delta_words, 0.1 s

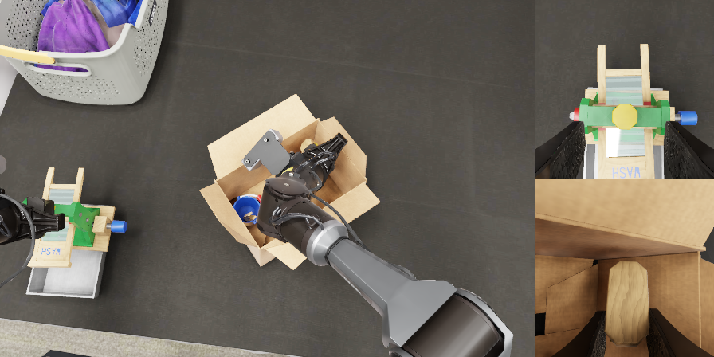R 81 745 324, 28 74 61, 64 -62 45, 25. L -344 645 207, 3 87 49, 100 -1 -5, 52. Camera 854, 0 93 36, 100 0 0

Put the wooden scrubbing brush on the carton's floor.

R right 1 down 26 away 2 tipaway 0 close 11 L right 0 tipaway 0 open 1
